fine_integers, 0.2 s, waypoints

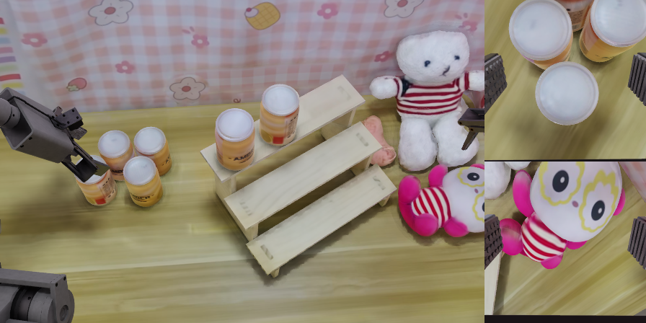R 446 -410 173, -2 0 -100, -69 -72 2, 81. L 521 267 137, 22 -36 -90, -86 -52 0, 80. Camera 21 30 957, 49 -3 -87, -5 -100 0
44635,-41024,17319,29086,-11621,-331,8060,52109,26742,13653,25018,-14124,5613,7980

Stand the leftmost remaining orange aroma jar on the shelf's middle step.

44634,-41023,17317,29085,-11624,-332,8060,51366,28266,12365,25009,-14233,5452,8060
